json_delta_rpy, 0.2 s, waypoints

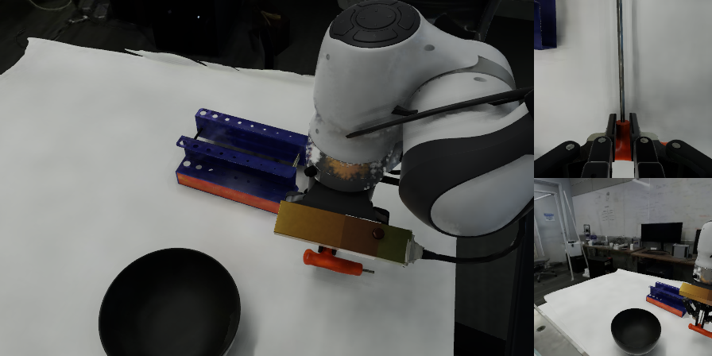R 429 95 55, 1 1 -100, -99 -16 -1, 14. Camera 372 440 622, 25 -57 -78, -92 -39 0

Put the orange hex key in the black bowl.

{"arm": {"position": {"x": -5.8, "y": -6.8, "z": 44.0}, "rotation": {"roll": -0.8, "pitch": 0.6, "yaw": -1.0}, "grip": 0.00}}
